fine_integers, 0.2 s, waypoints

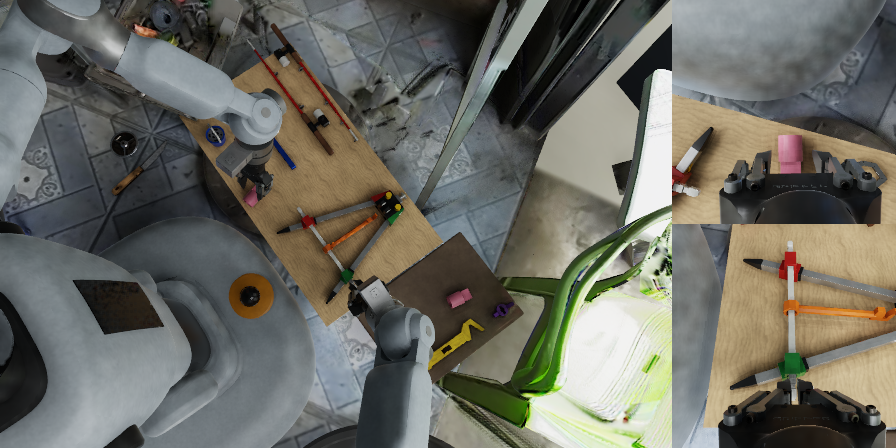R 388 -104 197, 0 48 -88, 100 0 0, 7. L 320 206 202, -25 -7 -96, -27 96 0, 46. Camera 279 -181 1424, 13 17 -98, 81 -58 0
38806,-10352,19657,-19413,-19392,-4905,746,32009,20562,20227,3956,-28487,568,4632

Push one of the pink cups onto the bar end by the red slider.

38807,-10350,19657,-19416,-19396,-4901,0,31838,20455,19460,3961,-28474,533,4692
